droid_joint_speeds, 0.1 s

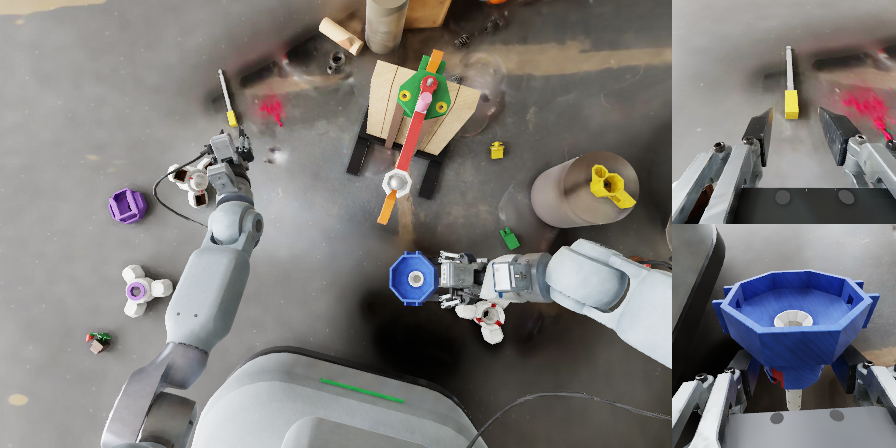R joints 10 42 -98 97 40 3 -30, 263 -71 177, -21 61 -76, 97 21 -10, 58. L joints 66 -76 -27 -64 -29 -1 -21, 503 427 56, 74 40 -53, 48 -88 0, 42. Camera 289 69 967, 5 7 -100, 23 -97 -5

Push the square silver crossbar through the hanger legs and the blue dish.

[0.00, 0.00, 0.00, 0.00, 0.00, 0.00, 0.00, 0.83, -0.32, 0.00, 0.05, 0.58, 0.03, -0.18, 0.14, 0.65]
